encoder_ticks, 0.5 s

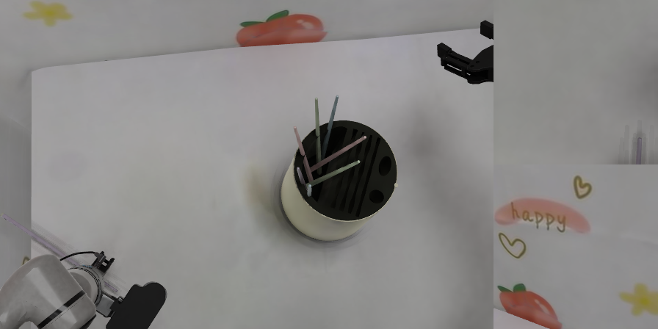R joints 12 115 -43 -114 -131 -92 147, 430 -326 260, 79 21 -58, 27 -96 1, 62. L joints -26 -84 -39 -105 142 -79 72, 254 273 18, 13 13 -98, -71 70 0, 4. Camera 183 34 902, 22 -5 -97, -22 -98 0
2188,3353,1556,746,553,1003,3726,62,1755,1091,1604,853,3665,1154,2867,4

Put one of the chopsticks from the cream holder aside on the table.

2188,3353,1556,746,553,1003,3726,62,1757,1086,1607,855,3668,1157,2867,0
